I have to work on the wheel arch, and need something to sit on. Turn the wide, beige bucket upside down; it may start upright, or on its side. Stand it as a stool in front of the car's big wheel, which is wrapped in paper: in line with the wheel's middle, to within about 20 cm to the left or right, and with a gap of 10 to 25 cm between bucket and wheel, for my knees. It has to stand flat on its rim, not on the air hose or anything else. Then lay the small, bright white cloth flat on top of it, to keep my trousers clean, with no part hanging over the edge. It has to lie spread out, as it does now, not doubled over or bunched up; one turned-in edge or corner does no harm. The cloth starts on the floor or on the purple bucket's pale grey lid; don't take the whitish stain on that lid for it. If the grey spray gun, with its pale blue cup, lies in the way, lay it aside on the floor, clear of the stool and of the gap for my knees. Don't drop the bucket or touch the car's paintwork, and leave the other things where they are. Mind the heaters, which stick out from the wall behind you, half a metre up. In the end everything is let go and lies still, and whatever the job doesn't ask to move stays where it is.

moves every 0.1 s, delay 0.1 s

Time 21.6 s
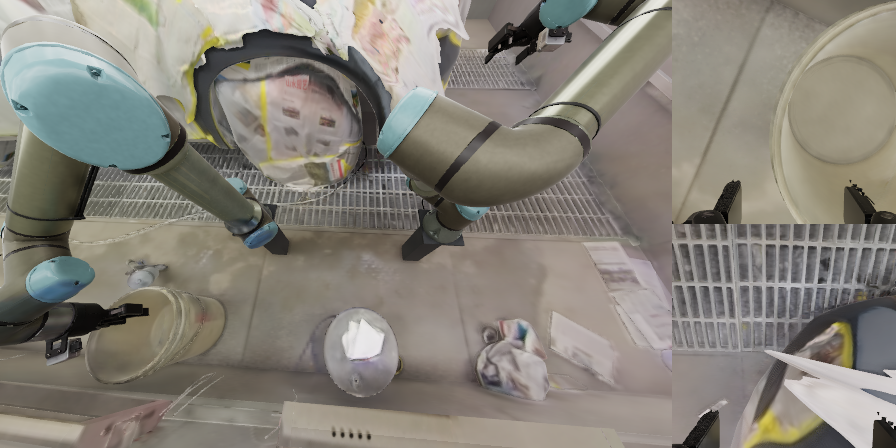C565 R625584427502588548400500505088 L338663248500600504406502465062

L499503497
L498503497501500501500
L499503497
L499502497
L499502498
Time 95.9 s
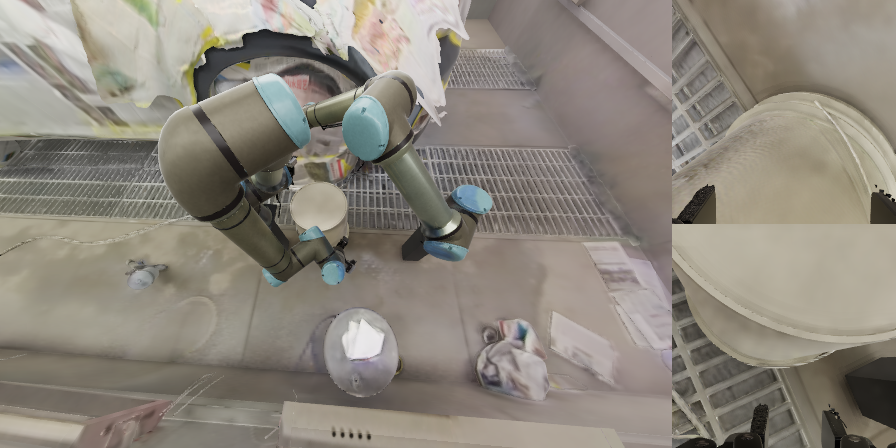C565 R435695395507597477453483413034 L495718321504585553440545433088

R496490500503501505500 L487497491501505497500
R497491499502501504500 L489497493501504497500
R498492499502501503500 L488497493501504498500
R498493499502501504500 L488497492501504498500
R499493498502501504500 L486498492501504498500
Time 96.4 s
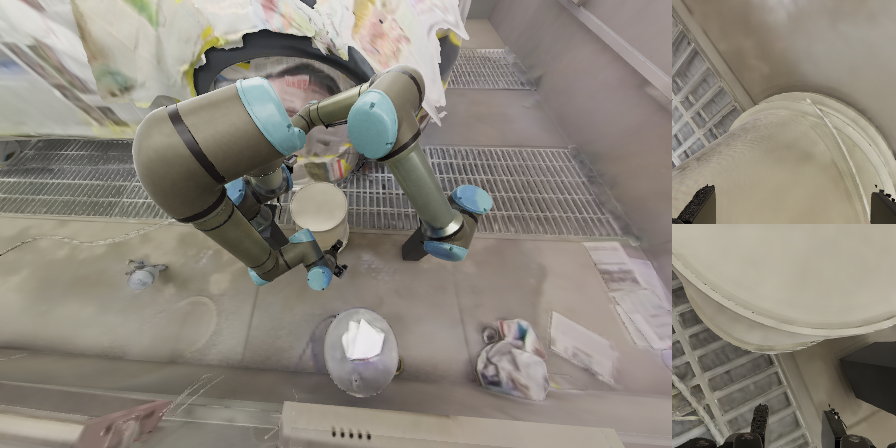C565 R434691394500598480453483413034 L489717317510584554437548438088

R499493498501501504500 L486498493501504498500
R499493499501502503500 L486497493501504498500
R498493499501502504500 L486497493501504498500
R499492499502502504500 L486497492501504498500
R499493498502501504500 L486498493501504499500
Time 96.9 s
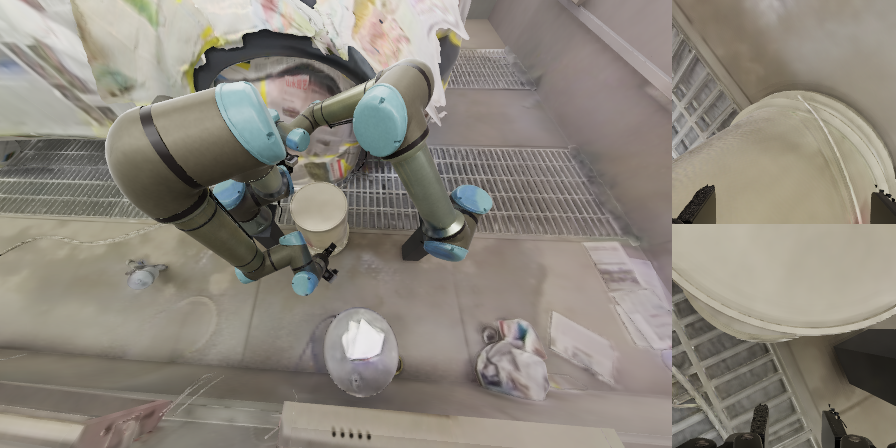C565 R433688393494598483452482414034 L482715314516582554435550443088

R500493498502501503500 L486497493501504499500
R501494497501501503500 L485498494501504499500
R502494497501502503500 L485497493501504498500
R502495496501502503500 L485498493501504499500
R502495497501502503500 L486497493501503499500
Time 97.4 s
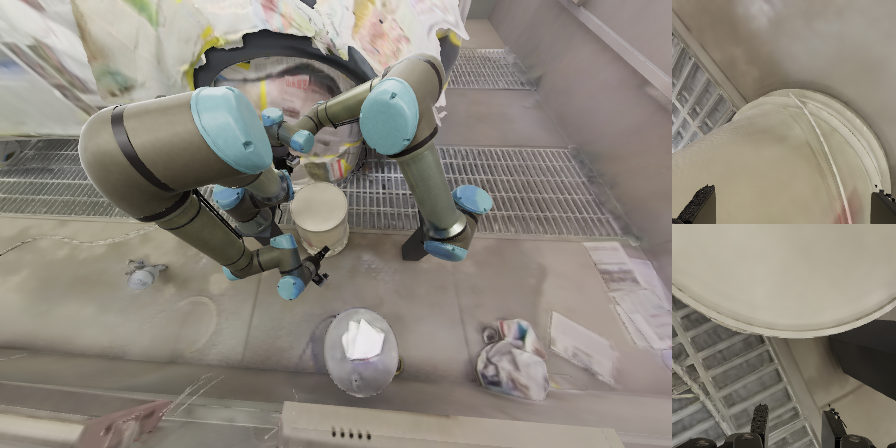C565 R434685392489598485451481415034 L476714311521581554433553448088

R502495497501501503500 L485498494502503499500
R502494497501502503500 L485497494502504498500
R502494497501502503500 L485497494501504499500
R504495496501502503500 L486497494501504499500
R505496495501502503500 L486498493501503499500
